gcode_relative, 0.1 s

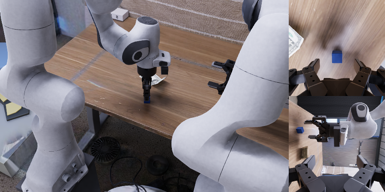R 451 -115 195, 0 100 1, 0 -1 100, 85. L 403 123 55, 0 1 -100, -91 -42 -1, 71. Camera -392 -235 864, 66 30 -69, 42 -91 0

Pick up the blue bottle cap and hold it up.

T2 G91 G1 X0.2 Y-0.1 Z-2.3 A0.1 B0.0 C0.1 S62.1
